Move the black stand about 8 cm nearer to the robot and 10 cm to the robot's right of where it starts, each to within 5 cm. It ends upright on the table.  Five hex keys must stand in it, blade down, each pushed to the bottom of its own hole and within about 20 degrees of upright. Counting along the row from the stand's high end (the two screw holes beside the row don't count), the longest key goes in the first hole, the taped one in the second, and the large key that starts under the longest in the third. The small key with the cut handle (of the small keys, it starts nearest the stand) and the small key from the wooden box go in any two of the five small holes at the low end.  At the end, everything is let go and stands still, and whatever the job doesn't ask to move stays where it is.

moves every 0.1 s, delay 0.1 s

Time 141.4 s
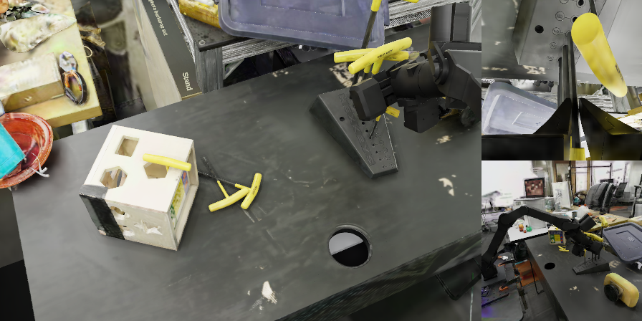C555 R560662403464573559415501448013

hold
R500498501
R500498501
hold
R504479490
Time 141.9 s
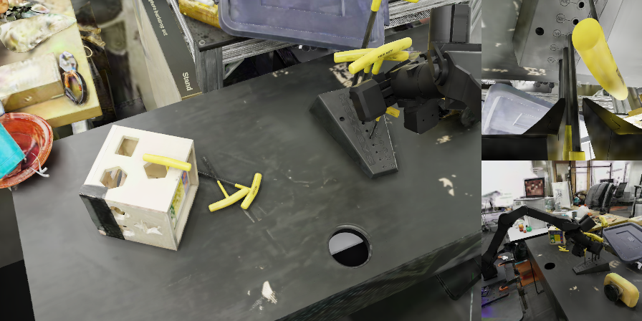C555 R560662404465573559415501448015

R511458481
R513445478
R513446478
R512447477500500500514
R513446477500500500514
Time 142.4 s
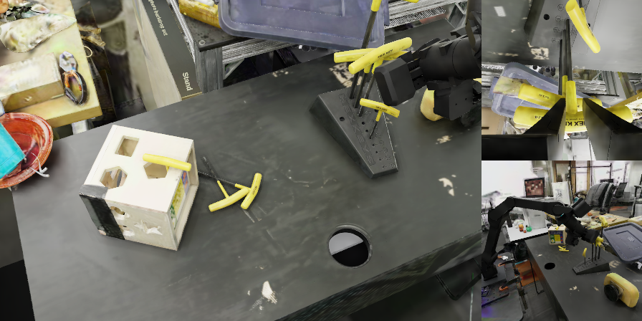C555 R566641395465573559415501448019

R508468486500500500505
R502489495
hold
hold
hold
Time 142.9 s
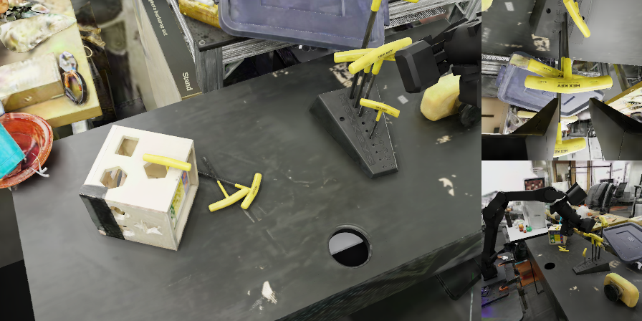C555 R568630390465573559415501448026

hold
R492501501500498500500
R471504501499494499500
R441508500497487498500
R414512495496481497500
R395516486495477497500
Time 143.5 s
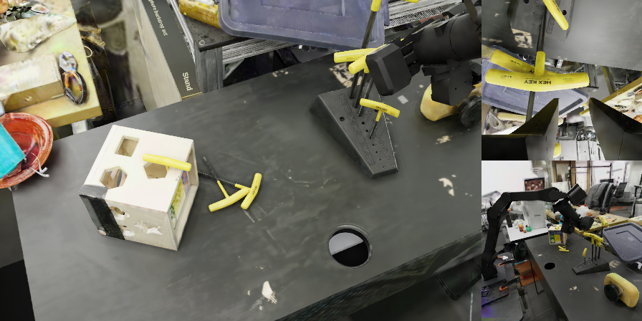C555 R552632390459575552421501438026

R386519474495475496500
R383519462496474495500
R388519451497474494500
R400518446497476494500
R418515447497479495500
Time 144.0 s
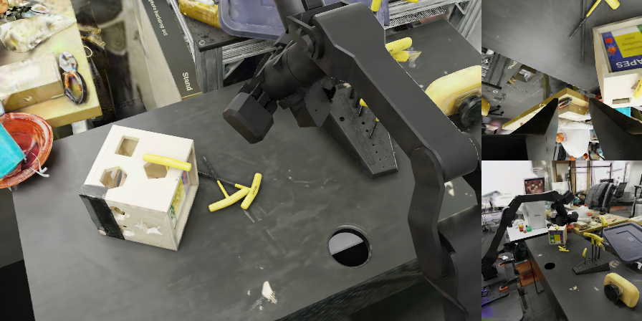C555 R496641372448582526456500410026

R440511455498484496500
R464508471499490498500
R487504489500497499500
hold
hold
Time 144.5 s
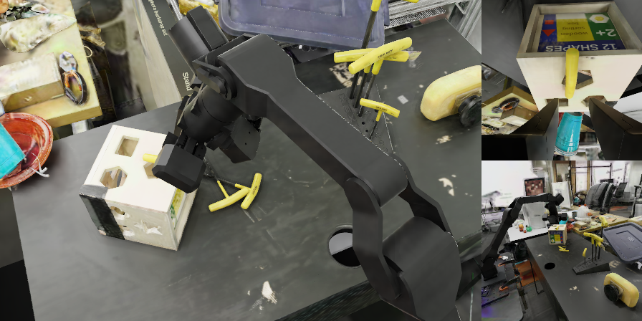C555 R474646356448585514474500403026

hold
hold
R498503500
R496507500
R495508500500499499500
R496508500
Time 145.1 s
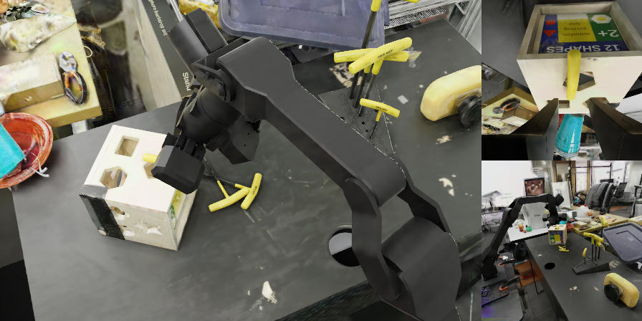C555 R474647357449585514474500403026

R497504500
R498504501
R497504500
R497505500
R497505500
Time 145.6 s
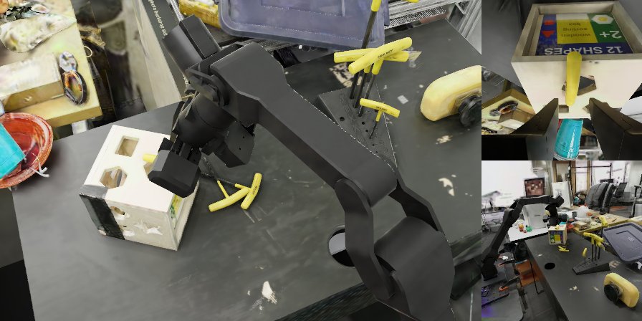C555 R472650357449585514475500403026

R498505501
R498505501
R498505500
R498504500
R498505500
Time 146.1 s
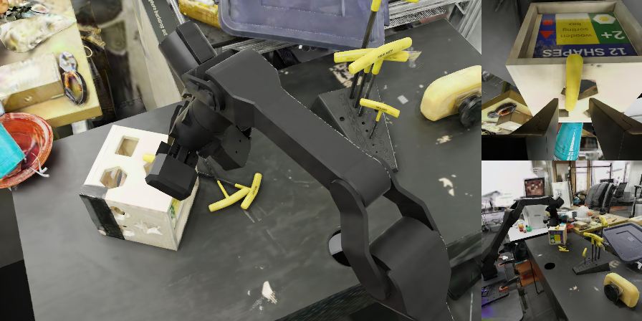C555 R471652357449585514475500403026

R497504501
R497505501
R498504501
R498504501
R499503501
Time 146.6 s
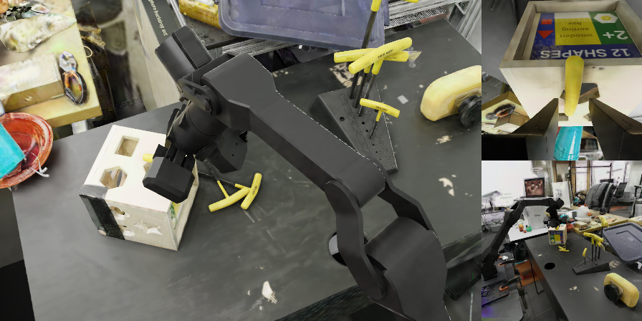C555 R470654357449585514475500403026

R499502501
hold
hold
hold
R500500500499500499474
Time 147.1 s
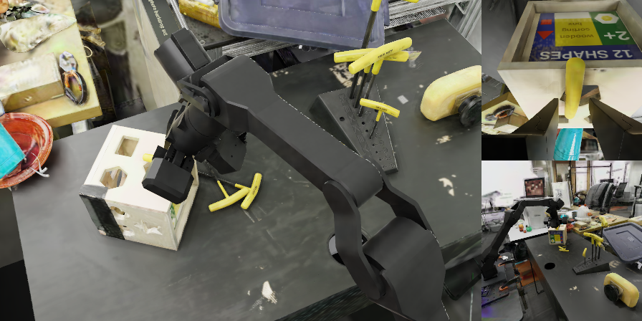C555 R470655357449585513475500403026

R500500500499500499474
R499500499500500500487
R500500500501500500491
R500501500500500500491
R500500500500500500491
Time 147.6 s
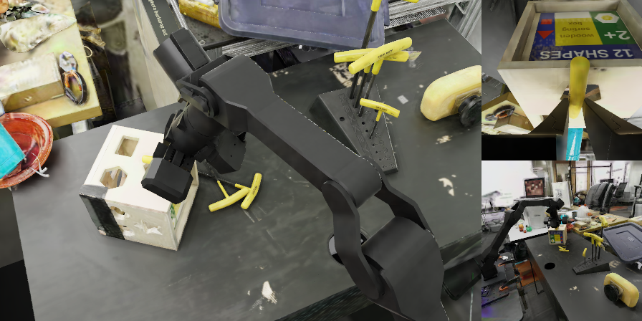C555 R470655357450585513475500403010

hold
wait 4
R500495499500501500491
R499487499501503501491
R498474497502506503491
R498463496504509504491
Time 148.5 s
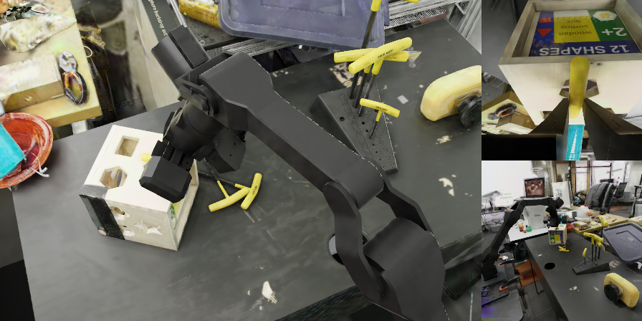C555 R469652357449585515472501404010

R499457494504510505491
R500455493504511505491
R505456492503510505491
R508456491503510505491
R513462488503508503491
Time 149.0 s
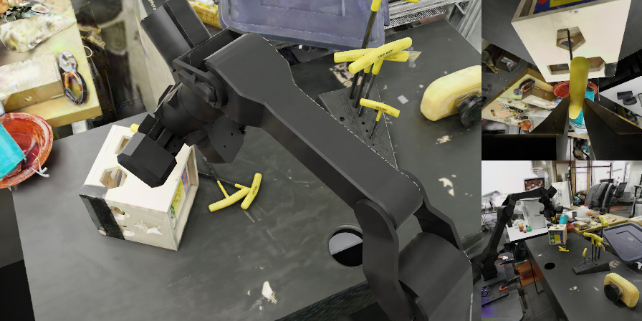C555 R470631353447579529456504410010

R516467485502505502491
R513479486
R510486490
R505495495
R502497498
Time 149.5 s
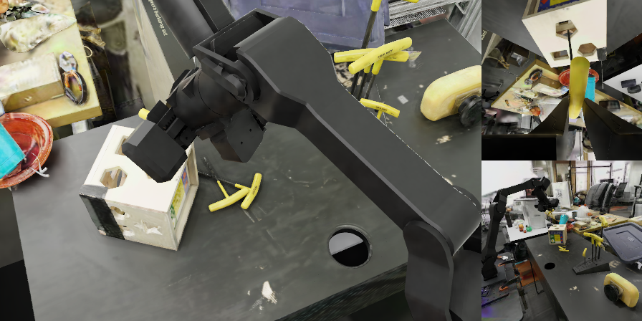C555 R476618348447577535450505413010

hold
hold
R504502504
R519510518499504499491
R539520535499508498491
R560528547498511497491
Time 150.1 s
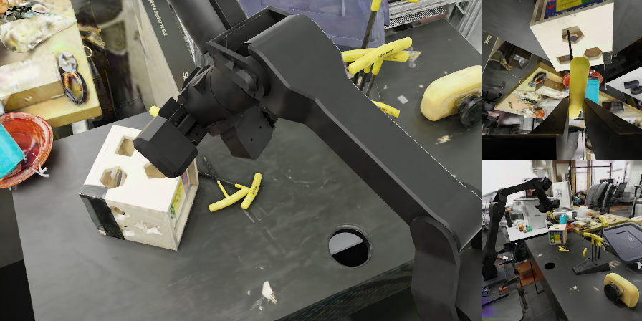C555 R481621352448578536447504415010

R579536552497514497491
R594541549497516497491
R605544540497517497491
R609545528496516497491
R606544515496516498491
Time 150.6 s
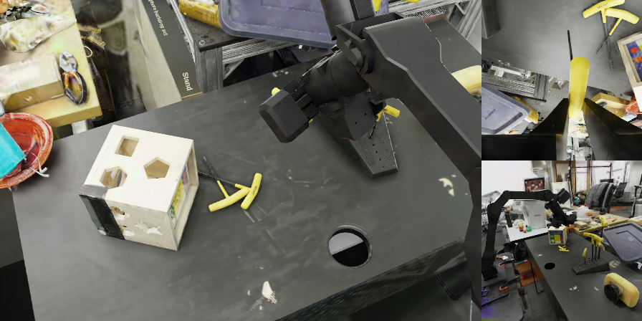C555 R525641375463582543427503431010

R596539504497515499491
R580533495497512500491
R560524492498509500491
R535514493499505500491
R513505497
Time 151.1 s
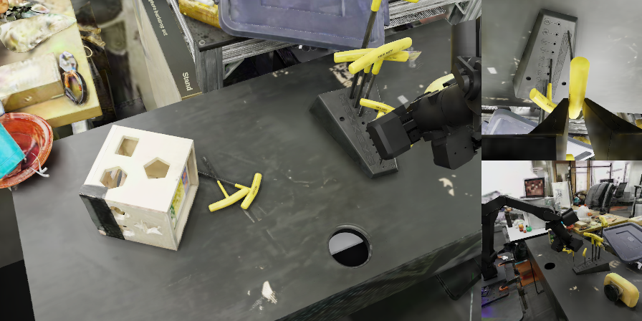C555 R566657376474585545414501449010

R502500499
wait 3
R500501501
R500502503
R500503503
R500503503
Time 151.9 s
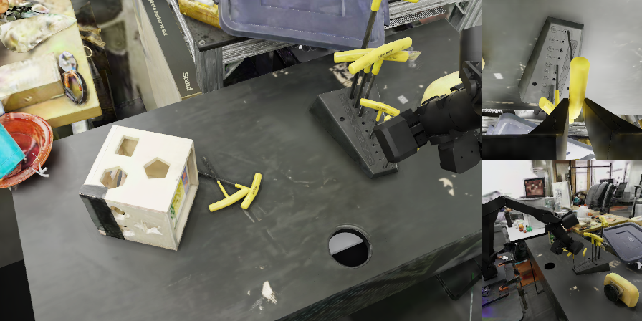C555 R568658376474585545414500449010

R499503503
R500503503
R500502504
R500503504
R500502503
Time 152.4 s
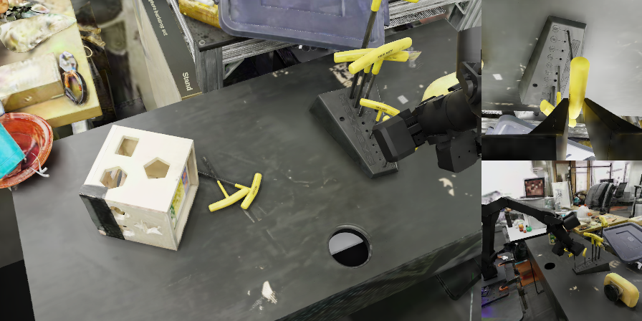C555 R568660377474585545414500449010

R500502502
R500502502
R499503501
R499502501
R499503501
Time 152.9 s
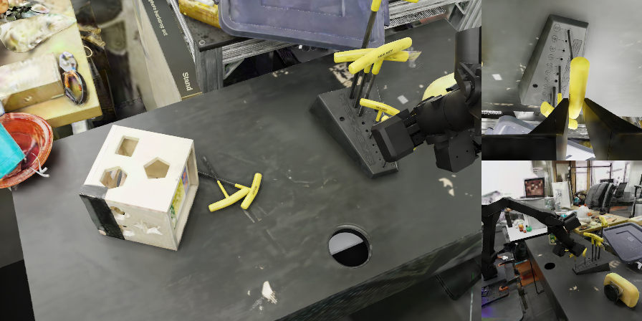C555 R567661378474585546414501449010

R499503501
R499502501
R500503501
R500503501
R499502501
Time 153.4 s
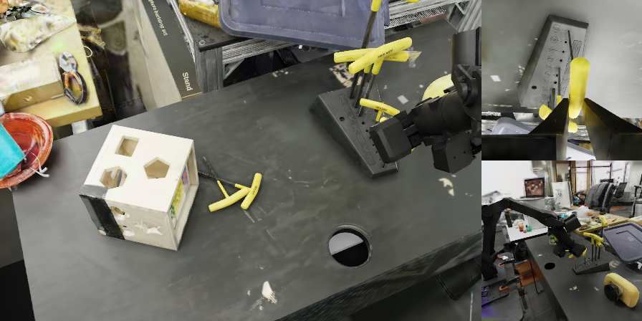C555 R567662378474585545414501449010

R500502500
R500504499
R500504499
R501503500
R501504499
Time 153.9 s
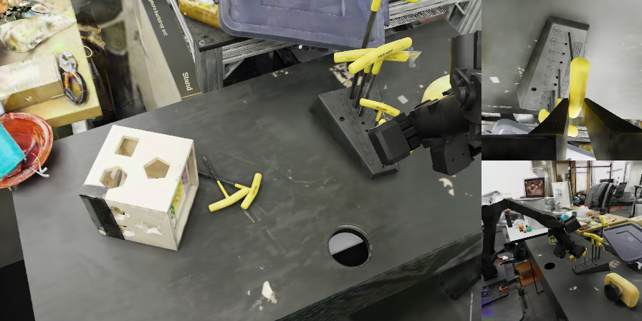C555 R567664379474585546414501449010

R501505499
R500500500
R500500500
hold
hold
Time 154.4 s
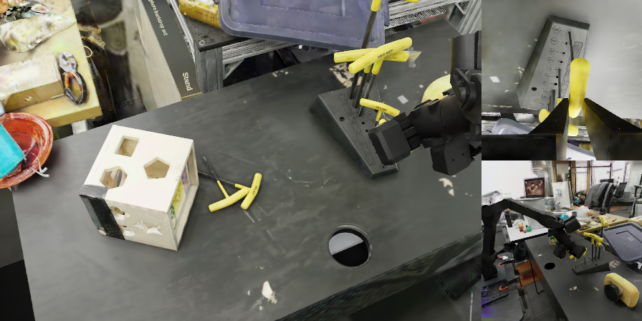C555 R567664379473585546414501449010

hold
R500502499500500500515
R500502499500500500515
R500502500500500500514
R500498501
R500498500
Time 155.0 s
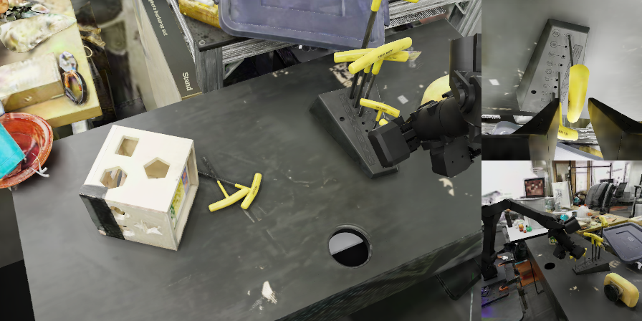C555 R567665378474585546414501449024

R500498501
hold
hold
R502492495
R505484491
R508469486
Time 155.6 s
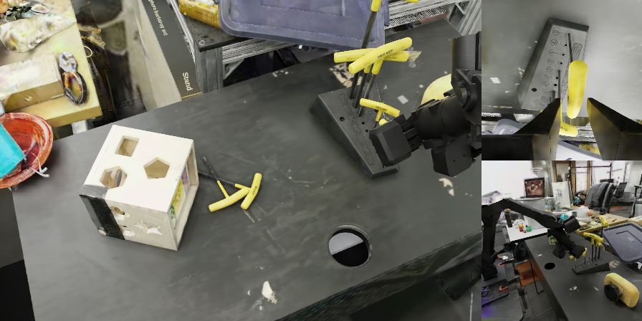C555 R568662377474585546414501449023

R510461482
R509465483
R507474488
R503487494
R500495498
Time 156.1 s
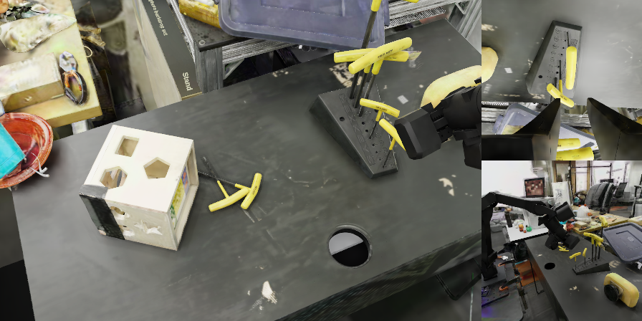C555 R572648371474585546414501450023

hold
hold
hold
hold
hold
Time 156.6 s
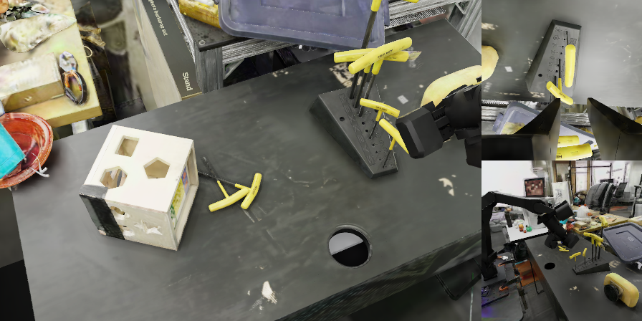C555 R572647370474585546414501449023

hold
hold
hold
hold
hold
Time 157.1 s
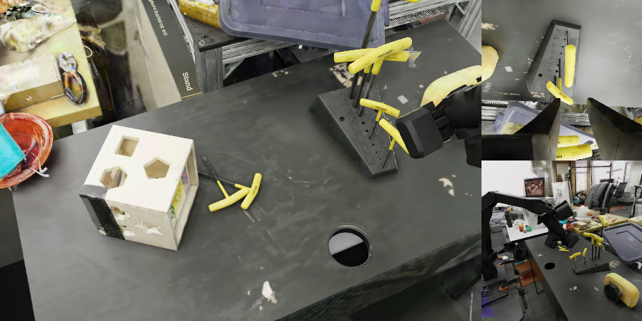C555 R572647370474585546414501449023

hold
hold
hold
hold
hold
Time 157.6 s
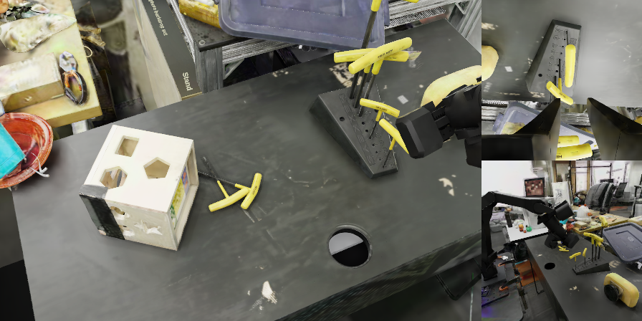C555 R572647370474585546414501449023

done
